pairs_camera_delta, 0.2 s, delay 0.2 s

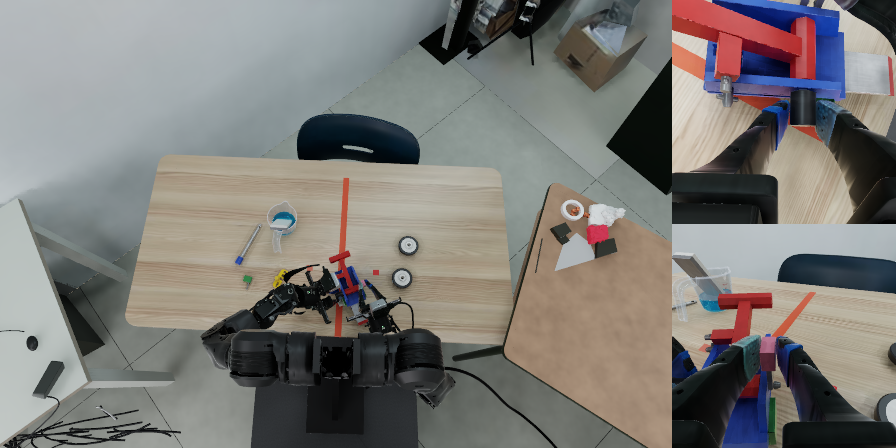R 81 176 1238, -35 -88 32, 94 -32 15, 9. L 3 213 1268, 71 8 70, 37 80 -47, 17. Camera 1324, -1 -35 -94

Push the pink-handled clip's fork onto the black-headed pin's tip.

R: position x=-1 y=+4 z=+10 rotation rx=+0.2 ry=-0.1 rz=-0.5 grip=-9 | L: position x=+0 y=+0 z=+0 rotation rx=+0.0 ry=+0.1 rz=+0.0 grip=-17
